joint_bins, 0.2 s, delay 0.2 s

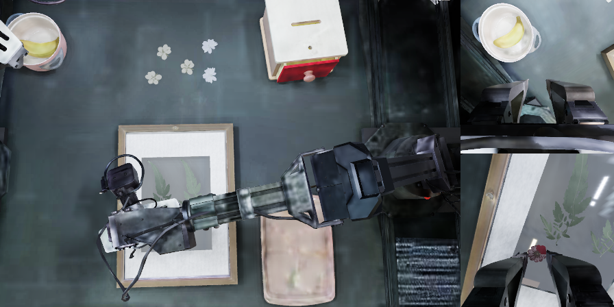R joints 11 45 -35 0 80 79, -112 67 34, -1 -3 -100, 38 -93 3, 21. L joints 49 -18 32 0 75 -7, 187 303 167, 1 -1 -100, -57 -82 0, 24. Camera -79 -55 810, 14 -4 -99, -1 -100 4

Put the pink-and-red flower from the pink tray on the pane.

128 128 128 128 128 128 76 128 128 128 128 128 128 98
